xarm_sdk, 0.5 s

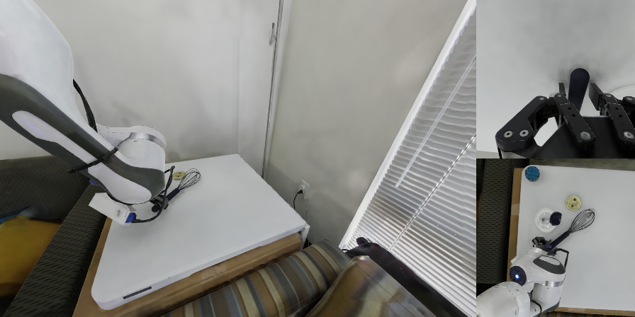R 638 162 17, 42 11 -90, -14 99 5, 39. Camera 405 -299 440, 76 46 -45, 54 -84 5
arm.set_servo_cartesian([638.4, 161.9, 17.3, 176.5, 25.7, -173.5])
arm.set_gripper_position(381)

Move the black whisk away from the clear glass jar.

arm.set_servo_cartesian([637.9, 161.1, 18.3, 176.5, 25.7, -173.6])
arm.set_gripper_position(1)
